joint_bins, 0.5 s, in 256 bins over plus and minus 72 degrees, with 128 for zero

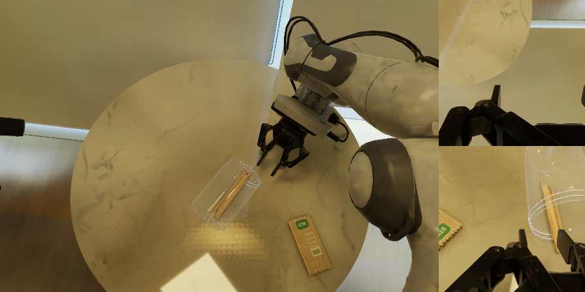R joints 1 43 7 -94 25 93 26, 475 -119 75, -67 42 -61, 53 85 0, 40. L joints 2 -63 8 -161 4 126 5, 349 366 399, 46 0 -89, 0 100 0, 88. Camera 70 -48 969, 45 6 -89, 13 -99 0

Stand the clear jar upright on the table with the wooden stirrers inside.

128 128 129 128 128 128 128 116 128 128 128 128 128 128 128 255
